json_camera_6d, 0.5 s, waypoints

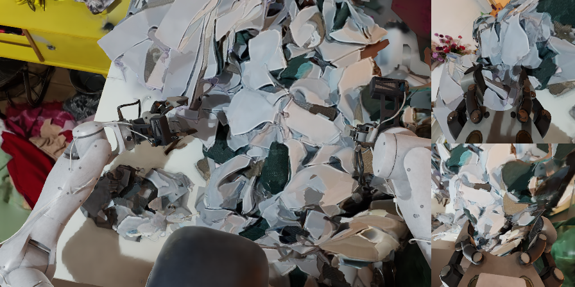R 338 -24 1145, 7 -21 98, 99 12 -4, 121. L -65 -70 1345, 93 -31 21, 23 92 33, 70. Camera 1403, 0 -39 -92
{"right": {"position": [0.338, -0.024, 1.145], "rotation": [0.112, -0.970, -0.217, 0.991, 0.124, -0.044], "gripper": 0.121}, "left": {"position": [-0.065, -0.070, 1.345], "rotation": [0.293, 0.256, -0.921, 0.228, 0.917, 0.328], "gripper": 0.070}}

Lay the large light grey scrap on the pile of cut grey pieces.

{"right": {"position": [0.338, -0.024, 1.145], "rotation": [0.112, -0.970, -0.217, 0.991, 0.124, -0.044], "gripper": 0.121}, "left": {"position": [0.029, -0.074, 1.401], "rotation": [0.286, 0.737, -0.612, -0.092, 0.657, 0.748], "gripper": 0.070}}
